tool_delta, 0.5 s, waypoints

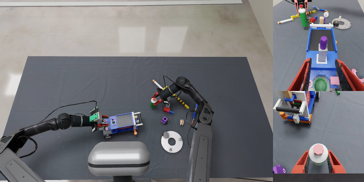R 130 1097 475, -67 71 -23, -33 1 95, 36. L -154 1029 320, 85 49 17, 19 0 -98, 39. Camera 1208, 2 89 45, 100 -2 0

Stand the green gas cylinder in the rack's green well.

R515501480498500499464 L500500500500500500501
